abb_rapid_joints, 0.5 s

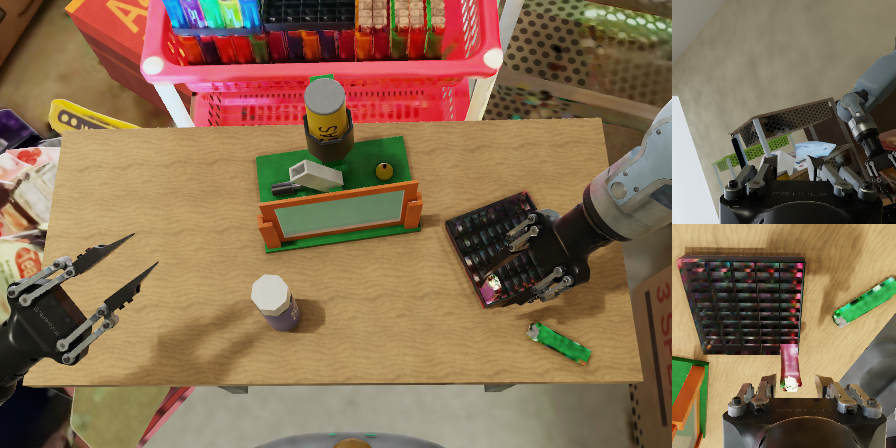R joints -117 -24 72 109 -140 0 65, 329 -197 594, -21 47 -86, -93 -37 2, 43. L joints -74 50 114 -128 -47 -25 50, 311 178 809, 54 -82 22, -72 -58 -38, 33. Camera 136 -29 1364, 34 4 -94, -1 -100 -4
T_ROB_R: MoveAbsJ [-117.3,-24.4,71.5,108.6,-140.5,0.0,64.8], vmax, fine, tool0;
T_ROB_R: g_MoveTo 42.8;
T_ROB_L: MoveAbsJ [-73.9,49.9,114.3,-128.2,-47.4,-24.9,50.0], vmax, fine, tool0;
T_ROB_L: g_MoveTo 32.7;

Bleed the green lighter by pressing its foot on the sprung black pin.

T_ROB_R: MoveAbsJ [-106.8,-24.0,72.4,114.9,-139.9,22.1,68.9], vmax, fine, tool0;
T_ROB_R: g_MoveTo 44.3;
T_ROB_L: g_MoveTo 33.6;
